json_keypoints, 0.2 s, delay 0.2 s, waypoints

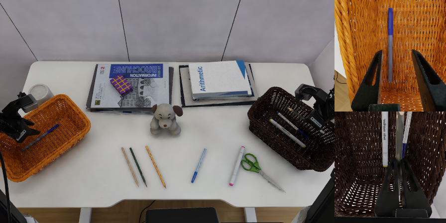R 378 -465 129, 20 8 -98, 70 -71 8, 6. L 369 439 108, 31 -27 -91, -73 -68 -4, 39. Camera -1 19 873, 49 -2 -87, -2 -100 2
{"right": {"points": [354.3, -474.4, 246.4, 369.0, -455.1, 128.1, 387.4, -474.0, 130.2]}, "left": {"points": [332.6, 470.6, 217.3, 348.0, 418.5, 106.3, 390.7, 458.6, 109.0]}}

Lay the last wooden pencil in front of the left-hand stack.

{"right": {"points": [348.3, -452.3, 248.1, 365.5, -434.8, 130.2, 379.3, -449.1, 131.8]}, "left": {"points": [331.4, 471.7, 217.7, 346.7, 418.9, 106.9, 390.5, 460.3, 109.6]}}
